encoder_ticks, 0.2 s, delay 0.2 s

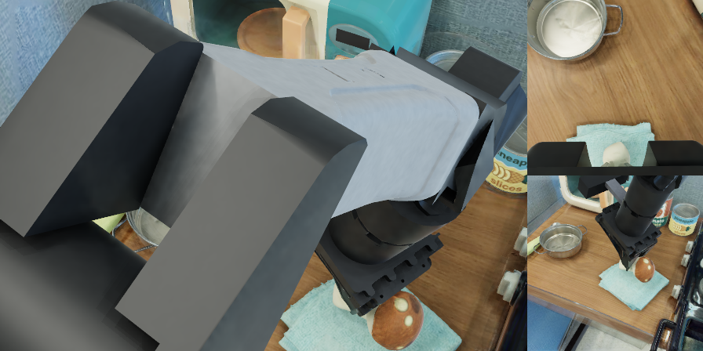R joints -12 102 62 -45 -21 -75, 311 -43 39, 16 33 -93, 90 -43 0, 13. Camera 2 -112 624, 53 27 -81, 45 -89 0
1916,3205,2758,1533,1811,1194,13

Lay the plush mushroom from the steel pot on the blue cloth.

1910,3218,2744,1546,1800,1188,7
